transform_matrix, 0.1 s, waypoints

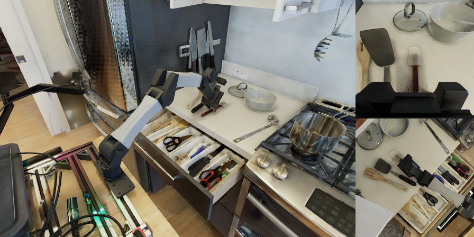R 630 71 14, 66 -1 -75, 0 -100 1, 39. Camera -133 -518 601, 54 62 -57, 75 -66 -1
matrix: 0.755 -0.002 0.656 0.630 0.002 -1.000 -0.005 0.071 0.656 0.005 -0.755 0.014; gripper: 0.039

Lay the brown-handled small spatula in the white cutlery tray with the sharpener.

matrix: 0.741 0.003 0.672 0.636 0.003 -1.000 0.001 0.070 0.672 0.002 -0.741 0.014; gripper: 0.040
